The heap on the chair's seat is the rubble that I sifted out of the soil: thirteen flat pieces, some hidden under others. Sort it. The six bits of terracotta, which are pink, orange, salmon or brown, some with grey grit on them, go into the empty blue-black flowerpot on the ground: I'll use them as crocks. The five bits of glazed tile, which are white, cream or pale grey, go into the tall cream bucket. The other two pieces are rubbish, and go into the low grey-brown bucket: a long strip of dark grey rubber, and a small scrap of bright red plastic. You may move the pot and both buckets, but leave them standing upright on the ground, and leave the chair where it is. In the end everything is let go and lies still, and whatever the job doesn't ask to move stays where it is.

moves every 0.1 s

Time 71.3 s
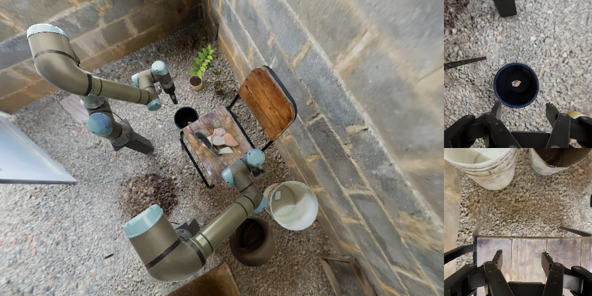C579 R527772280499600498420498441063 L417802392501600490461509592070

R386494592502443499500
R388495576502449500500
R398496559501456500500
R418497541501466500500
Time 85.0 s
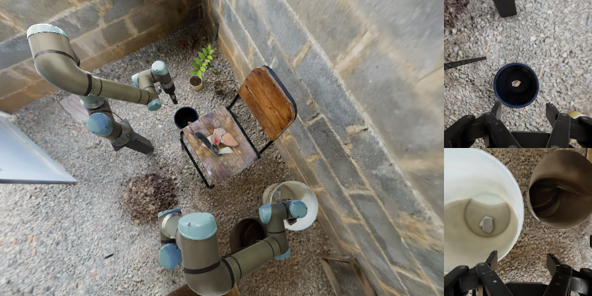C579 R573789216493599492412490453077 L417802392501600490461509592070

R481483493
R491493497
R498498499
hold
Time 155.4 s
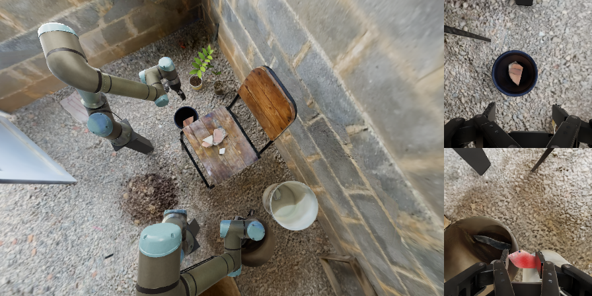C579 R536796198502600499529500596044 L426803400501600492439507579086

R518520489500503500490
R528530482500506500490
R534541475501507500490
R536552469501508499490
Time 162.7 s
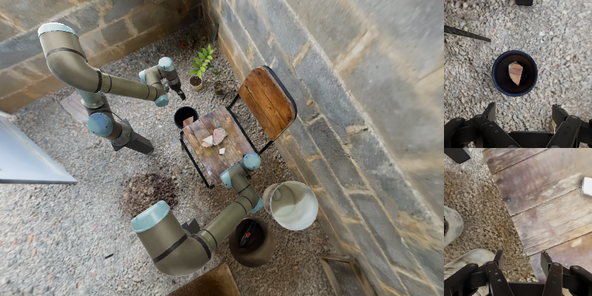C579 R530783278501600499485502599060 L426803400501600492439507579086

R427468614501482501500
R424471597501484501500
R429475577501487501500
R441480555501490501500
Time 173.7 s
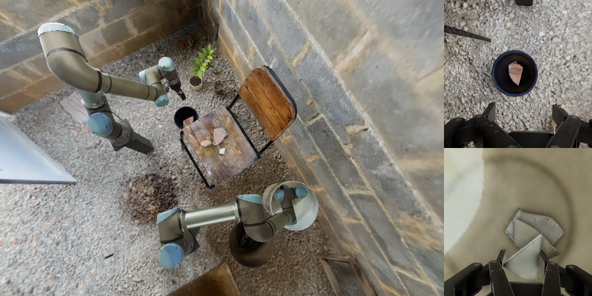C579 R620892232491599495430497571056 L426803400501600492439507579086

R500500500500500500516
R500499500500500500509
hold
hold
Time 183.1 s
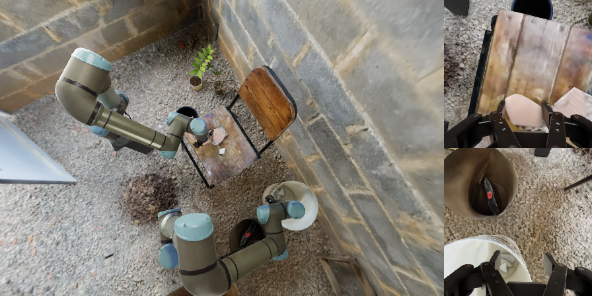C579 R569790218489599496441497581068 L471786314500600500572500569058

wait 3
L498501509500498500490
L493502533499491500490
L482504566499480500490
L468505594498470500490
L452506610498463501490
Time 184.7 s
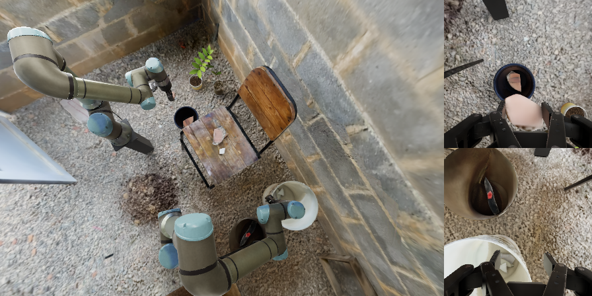C579 R569790218489599496441497581068 L414792393502600495467505594057

L494501502
hold
hold
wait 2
L502503500
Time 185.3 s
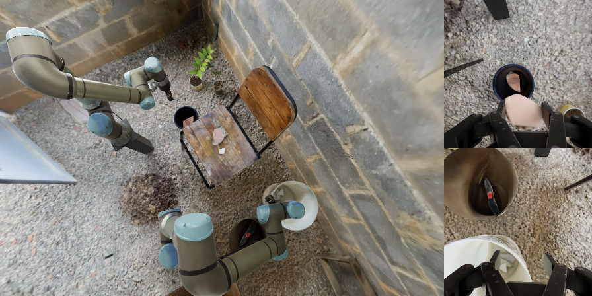C579 R569790218489599496441497581068 L414792393502600495466505594057

L507510501499498501490
L515521502498496501490
L522533502498494502490
L526545502497492503490
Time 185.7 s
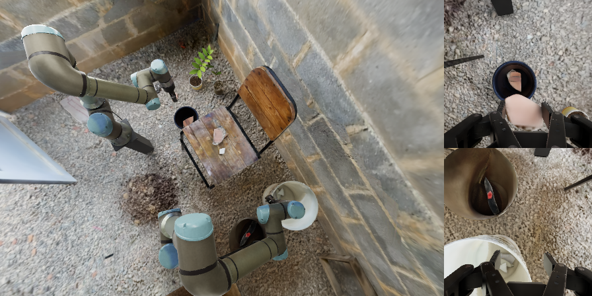C579 R569790218489599496441497581068 L419800394501600493461506592057

L529557500497490504490
L529569499496489504490
L525579496497488505490
L520587493496488505490
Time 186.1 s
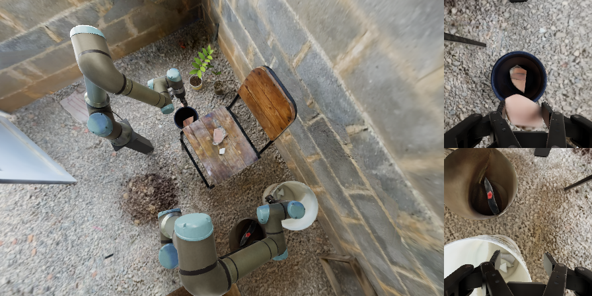C579 R569790218489599496441497581068 L429826393496599489448508585057

L513593490497487506490
L506595487497488506490
L497595485497488506490
L490592483497488505490
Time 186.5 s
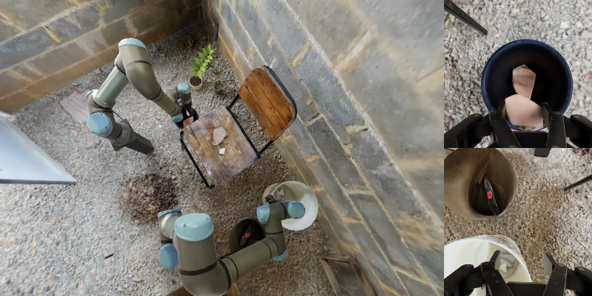C579 R569790218489599496441497581068 L431860389491598484434506575057

L483585482498489505490
L480575483498491505490
L480561485499493504490
L483546488499494503490
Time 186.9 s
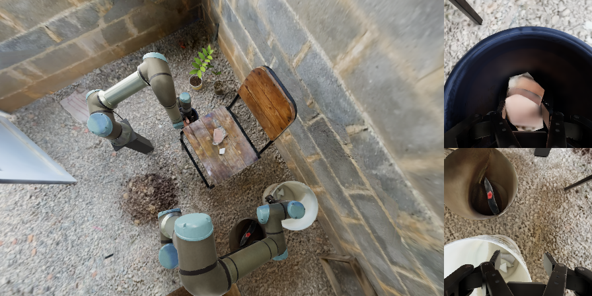C579 R569790218489599496441497581068 L424886383488597481426504567057

L489528492500496502490
L495513496
L499503499
hold
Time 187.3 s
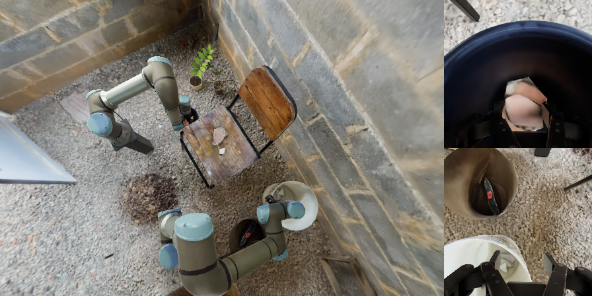C579 R569790218489599496441497581068 L422891382487597481424503565057

hold
hold
L499501500499500500516
L499502500499500500516
L500501500500500500516
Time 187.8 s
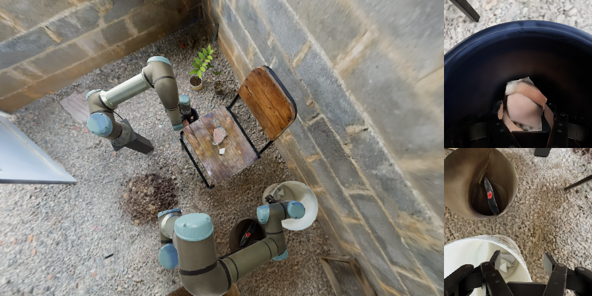C579 R569790218489599496441497581068 L422892382487597480424503565070

L500500500500500500507
hold
hold
hold
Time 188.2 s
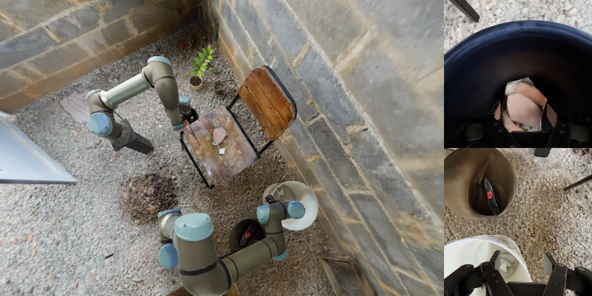C579 R569790218489599496441497581068 L422892382487597480424503565073

hold
L502495502
L508483507501500499500
L515464514502501499500
L521445521502501498500
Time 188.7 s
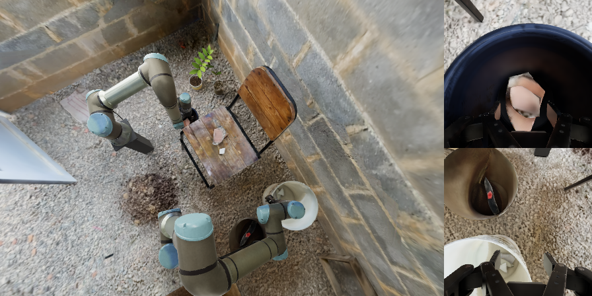C579 R569790218489599496441497581068 L426883385488598482425503566073

L522429526502501497500
L519417529503501496500
L514408529504502496500
L507402529504502497500
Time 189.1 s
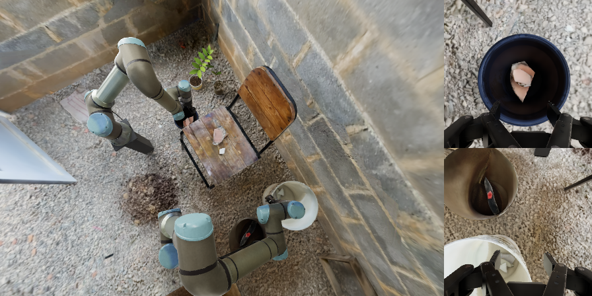C579 R569790218489599496441497581068 L432853395492599486426504567073

L498402526504501497500
L490406523504501497500
L484414518504501497500
L481424514503501497500
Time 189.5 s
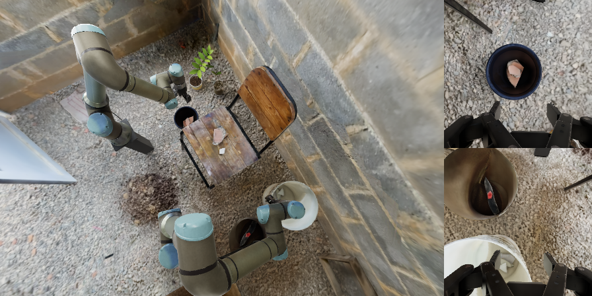C579 R569790218489599496441497581068 L429819403496599491427503568073

L480438510503501498500
L482454506
L488472504
L494488501
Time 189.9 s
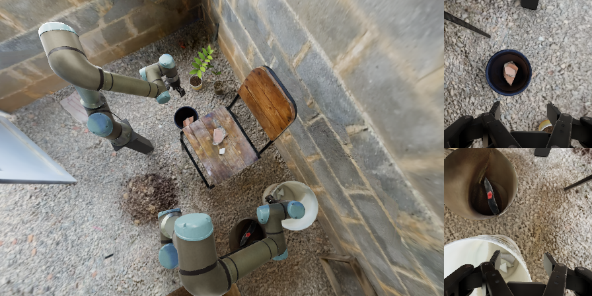C579 R569790218489599496441497581068 L423803405497600493428503569073

L498498500
hold
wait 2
R499499508
R495496529500495499500
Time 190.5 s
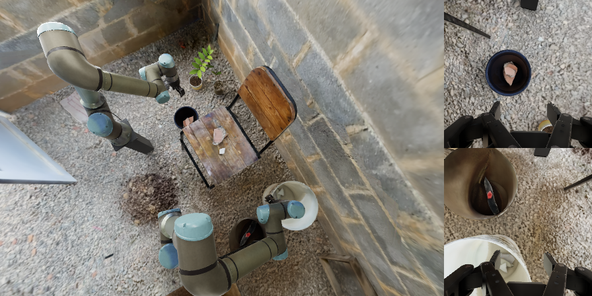C579 R569790220489599496440497580068 L423803405497600493428503569073

R489491560500489498500
R478486589501482497500
R465481610502478497500
R449478624502475497500
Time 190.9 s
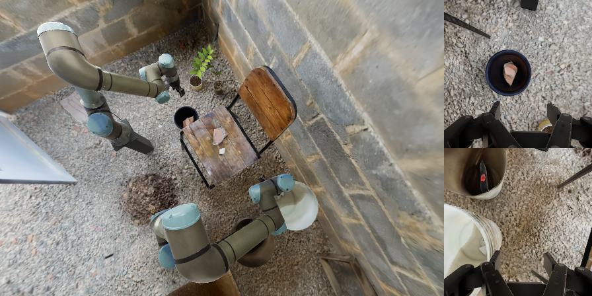C579 R560784253494600496424498565068 L423803405497600493428503569073

R433476630502474497500
R418476628503473497500
R407476618503474498500
R404477603503475498500
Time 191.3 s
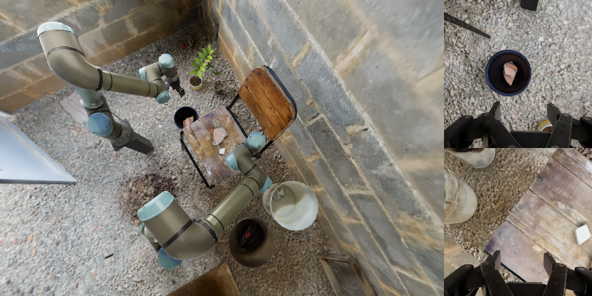C579 R530775298499600498407499535068 L423803405497600493428503569073

R410480583502479498500
R425485560502484499500
R451491536501490500500
R478496515501496500500
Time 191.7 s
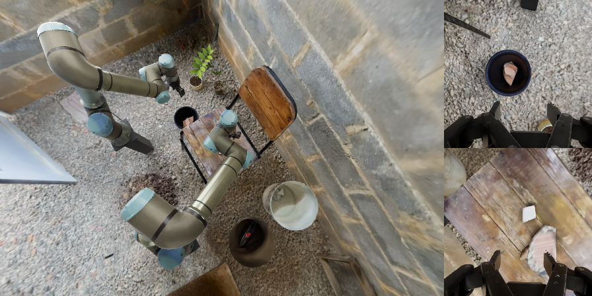C579 R505770319500600500402500517068 L423803405497600493428503569073

R495499504
hold
hold
hold
R496508490
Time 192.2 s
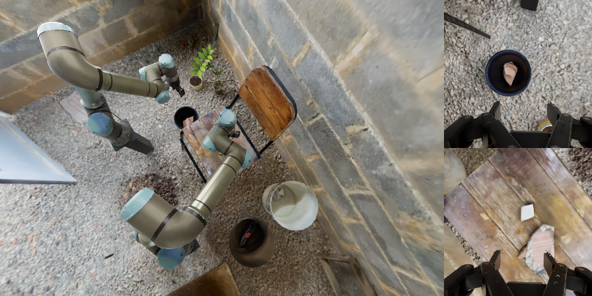C579 R505771319500600500401500517068 L423803405497600493428503569073

R488528467
R479545445
R479541447
R488521472
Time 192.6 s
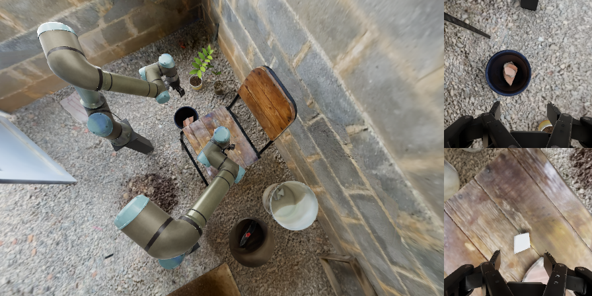C579 R498784303500600500401500517068 L423803405497600493428503569073

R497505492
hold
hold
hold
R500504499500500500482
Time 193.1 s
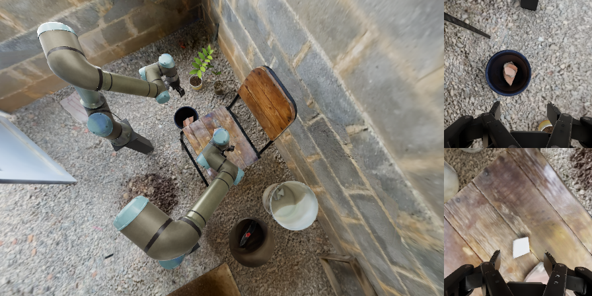C579 R498784302500600500401500517068 L423803405497600493428503569073

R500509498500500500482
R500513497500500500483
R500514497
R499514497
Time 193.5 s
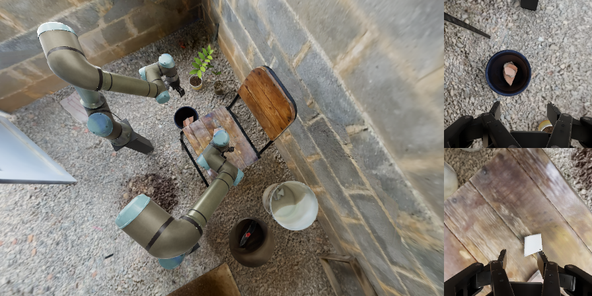C579 R498788301501600501401500517051 L423803405497600493428503569073

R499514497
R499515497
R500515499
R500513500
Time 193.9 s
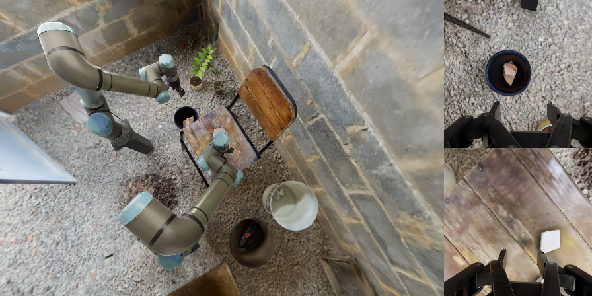C579 R498793301501600501401500517051 L423803405497600493428503569073

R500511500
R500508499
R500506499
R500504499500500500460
